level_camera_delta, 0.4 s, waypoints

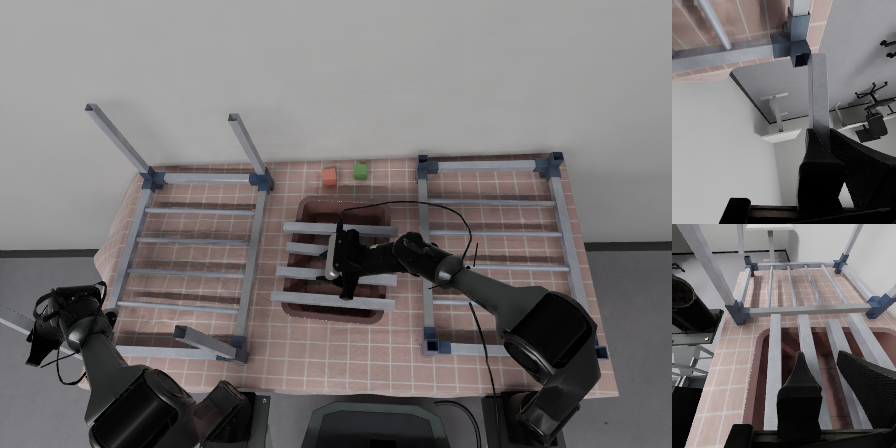R -100 799 272, -81 58 10, 11 -2 99, 44. L -633 733 131, -74 67 -9, -8 -22 -97, 20. Camera 941, -8 90 42, 100 9 0

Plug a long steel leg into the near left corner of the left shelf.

R500500500499501500499 L498520504500501500480
